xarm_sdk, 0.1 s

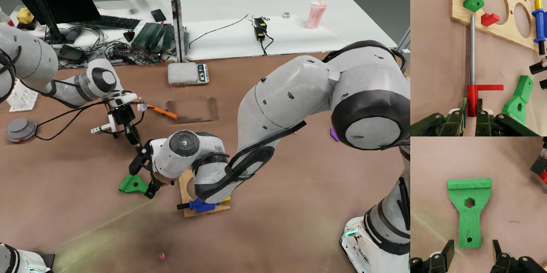R 237 137 46, 20 37 -91, 87 -49 -1, 56. L 414 197 27, -63 -31 -71, -73 -6 68, 15. Camera -202 3 857, 62 -6 -79, -10 -99 0
right.set_servo_cartesian([237.0, 136.8, 46.0, -179.5, -24.7, 60.2])
right.set_gripper_position(538)
left.set_servo_cartesian([413.6, 196.7, 27.0, 136.4, -11.0, -75.2])
left.set_gripper_position(148)

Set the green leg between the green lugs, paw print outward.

right.set_servo_cartesian([243.1, 157.9, 27.5, -179.5, -26.0, 60.5])
right.set_gripper_position(534)
left.set_servo_cartesian([413.8, 196.7, 26.9, 136.5, -11.1, -75.2])
left.set_gripper_position(0)
